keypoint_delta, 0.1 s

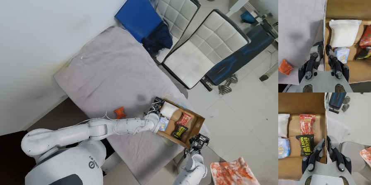R 407 1018 -238, 30 74 61, 89 1 -46, 5. L 127 1027 -44, 27 91 31, 88 -10 -46, 5. Camera 1146, -1 100 8, 100 1 0

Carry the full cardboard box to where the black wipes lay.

R502497497507500496499500500 L500495503497499506507498501
